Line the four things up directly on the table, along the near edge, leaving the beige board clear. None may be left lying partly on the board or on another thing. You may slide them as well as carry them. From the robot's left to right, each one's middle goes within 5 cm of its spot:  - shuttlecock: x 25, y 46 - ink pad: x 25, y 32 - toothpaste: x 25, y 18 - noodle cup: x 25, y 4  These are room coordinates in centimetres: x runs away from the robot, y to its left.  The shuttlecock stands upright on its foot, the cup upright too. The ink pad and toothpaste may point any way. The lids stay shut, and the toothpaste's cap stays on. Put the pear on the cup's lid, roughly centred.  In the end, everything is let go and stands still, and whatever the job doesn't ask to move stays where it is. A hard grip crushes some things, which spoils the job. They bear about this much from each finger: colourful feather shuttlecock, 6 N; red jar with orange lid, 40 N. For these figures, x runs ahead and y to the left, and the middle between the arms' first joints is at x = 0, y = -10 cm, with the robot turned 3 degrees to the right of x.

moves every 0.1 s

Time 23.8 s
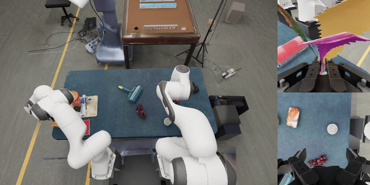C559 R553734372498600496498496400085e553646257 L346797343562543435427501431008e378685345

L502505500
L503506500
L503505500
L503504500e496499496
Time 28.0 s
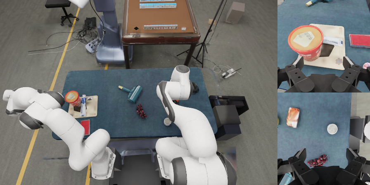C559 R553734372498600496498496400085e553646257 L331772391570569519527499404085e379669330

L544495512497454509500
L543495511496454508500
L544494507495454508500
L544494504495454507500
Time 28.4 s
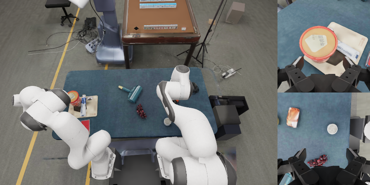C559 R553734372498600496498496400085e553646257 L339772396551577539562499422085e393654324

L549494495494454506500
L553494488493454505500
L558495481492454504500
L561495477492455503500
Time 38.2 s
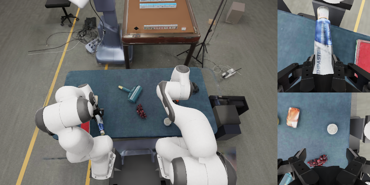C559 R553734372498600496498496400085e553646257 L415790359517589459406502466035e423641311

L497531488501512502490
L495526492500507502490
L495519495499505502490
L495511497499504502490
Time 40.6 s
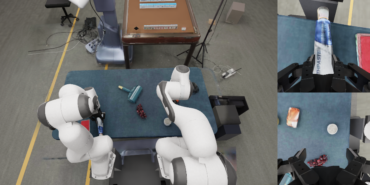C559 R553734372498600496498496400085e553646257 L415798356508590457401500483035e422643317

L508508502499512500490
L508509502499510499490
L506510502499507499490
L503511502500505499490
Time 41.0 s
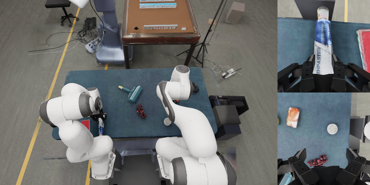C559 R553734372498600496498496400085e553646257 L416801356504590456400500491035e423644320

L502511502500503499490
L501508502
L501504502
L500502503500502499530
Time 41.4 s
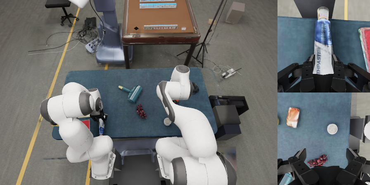C559 R553734372498600496498496400085e553646257 L417803356504590456400500492035e422645322

L500500503500502499530
L500500503500502499530
L500500503500502499524
L500500502500502499512
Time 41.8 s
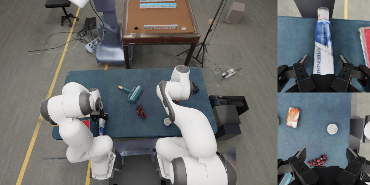C559 R553734372498600496498496400085e553646257 L417803356503590457400500492065e422645322

hold
hold
hold
hold
hold
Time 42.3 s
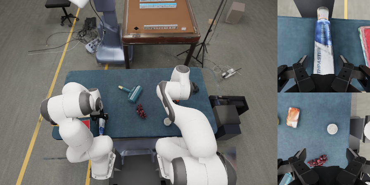C559 R553734372498600496498496400085e553646257 L417803356503590457400500493066e422645323

hold
hold
hold
hold
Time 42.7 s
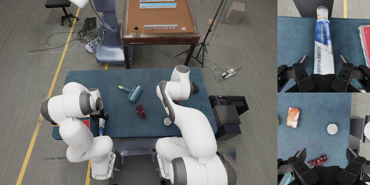C559 R553734372498600496498496400085e553646257 L417803356503590457400501494066e422645323

hold
hold
hold
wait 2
L501486500
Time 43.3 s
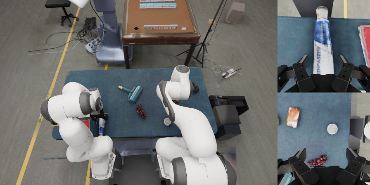C559 R553734372498600496498496400085e553646257 L417803356503590457400501494066e422645322

L501474500
L500459501
L499447503
L493435511501497500500
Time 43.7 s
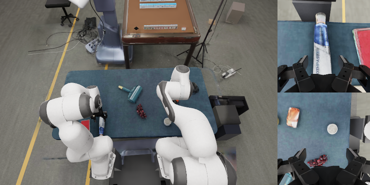C559 R553734372498600496498496400085e553646257 L415795357502589454400500495066e423643317

L487429519501495500500
L476427528501490499500
L466429535500486498500
L453447538496475497500
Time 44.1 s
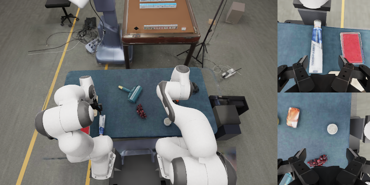C559 R553734372498600496498496400085e553646257 L409777364503589454401498489066e425640307

L443465539493467496500
L437485538490460494506
L434500540488457493506
L434509542487455492519
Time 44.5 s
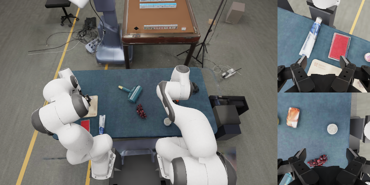C559 R553734372498600496498496400085e553646257 L387766375526585454412501452072e416644316

L435510545487455492514
L436508547488455491513
L436503548490456490500
L435500549492456489500
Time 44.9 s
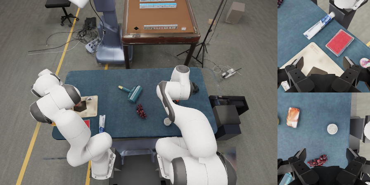C559 R553734372498600496498496400085e553646257 L367769385552577463442500419085e400656332

L433498549493456488500
L432497548494456487500
L430496548496456487500
L429497548497456486500
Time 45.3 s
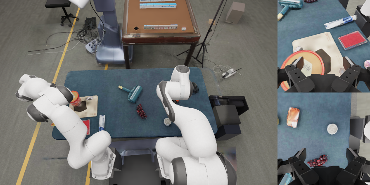C559 R553734372498600496498496400085e553646257 L347770396571569488483500402085e384671338

L428496548498457486500
L441515534500462487500
L454534520501466489500
L479549506501476491500
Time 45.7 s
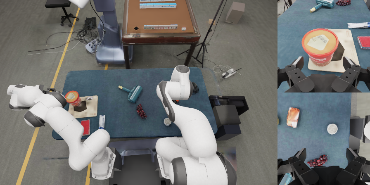C559 R553734372498600496498496400085e553646257 L329777403578561516519500402085e371686337

L497556499501483494500
L511548501501489496500
L519538504502492497500
L522526508503494498500
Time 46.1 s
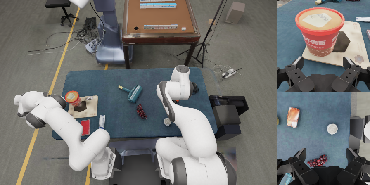C559 R553734372498600496498496400085e553646257 L331795401579558522528497404085e367693338

L522520511503495499500
L516508510503496499500
L510500509503496499500
L505494507503496499500
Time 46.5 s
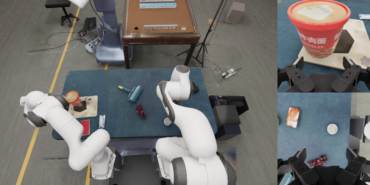C559 R553734372498600496498496400085e553646257 L335801402579558522529497404085e368694340

L501492506503496500500
L501492506503496500500
L501492506503496500500
L501491506503496499500
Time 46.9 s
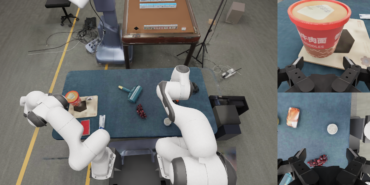C559 R553734372498600496498496400085e553646257 L335801402579558522529497404085e368694340

L502491505503496499500
L502491504503496499500
L502492503503497499500
L502492503503497499500
L502492503503497499500
L510495506503497499500
L518498508503497499500
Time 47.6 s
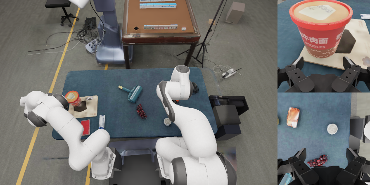C559 R553734372498600496498496400085e553646257 L335801403578558523529498404085e368694340

L525498510502497499500
L529497510502497500500
L527493509502497500500
L524490508502498500500
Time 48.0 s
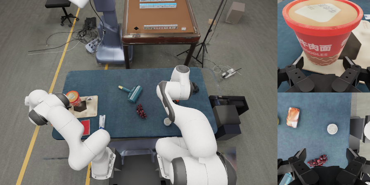C559 R553734372498600496498496400085e553646257 L342804406579557523530498405085e371692342

L523488505502500500500
L522488503502502500500
L527489501502505500500
L531490499502508500500
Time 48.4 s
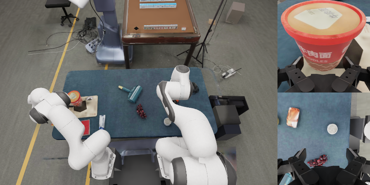C559 R553734372498600496498496400085e553646257 L348803407579557521526499404085e373690343

L539490497501513500500
L545491495501516500500
L550490493500519500500
L553490492500521500500
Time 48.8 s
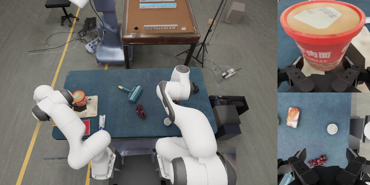C559 R553734372498600496498496400085e553646257 L359803409582557510512500401085e378688346

L554489490500522500500
L554489490500522500500
L554489489500522500500
L554488488500522500500
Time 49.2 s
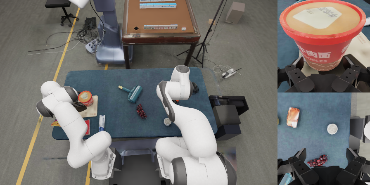C559 R553734372498600496498496400085e553646257 L375803409582557492491500400085e384686350

L553488488500522500500
L553488488500522500500
L552488488499522500500
L552489487499522500500
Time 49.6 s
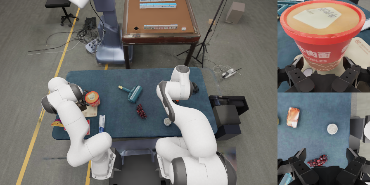C559 R553734372498600496498496400085e553646257 L388803409579557477472500404085e390684353

L551489487500522500500
L551489487500522500500
L551489487500522500500
L551489487500523500500
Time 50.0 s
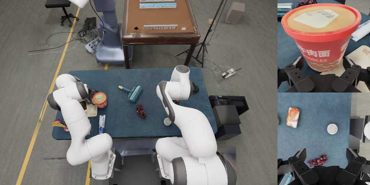C559 R553734372498600496498496400085e553646257 L406803408572557459450500413085e398683357

L550490485500523500500
L549491483500524501500e522487501
L546492479500524501500
L543492476500524501500
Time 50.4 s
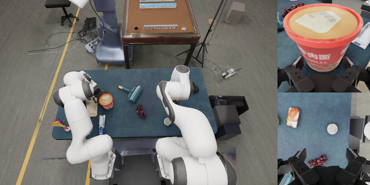C559 R553734372498600496498496400085e553646257 L422803405560556443431500427085e406682360

L539492472501524501500
L536492468501524501500
L533492464502524501500
L530492461502524501500
